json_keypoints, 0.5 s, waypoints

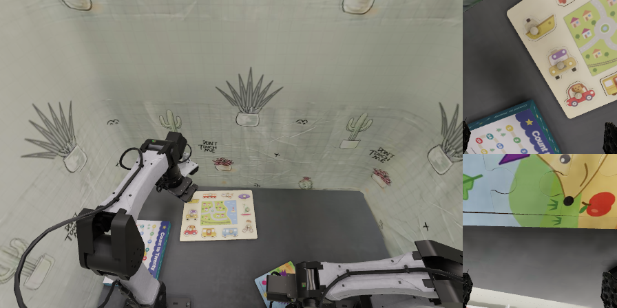R -27 -131 40, -28 -17 -94, 46 -89 2, 94. L 320 272 168, 13 3 -99, -48 -88 -9, 94. Camera -106 79 825, 68 1 -73, 1 -100 -1
{"right": {"points": [6.5, -111.0, 153.3, -53.5, -80.2, 38.8, -1.5, -181.6, 41.1]}, "left": {"points": [304.7, 269.3, 287.2, 293.3, 222.5, 163.4, 347.4, 322.3, 173.2]}}

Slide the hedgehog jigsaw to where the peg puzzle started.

{"right": {"points": [4.9, -105.6, 139.3, -53.7, -73.3, 24.5, -5.4, -176.5, 27.4]}, "left": {"points": [304.3, 268.7, 287.1, 293.1, 222.6, 163.1, 347.5, 322.2, 173.5]}}
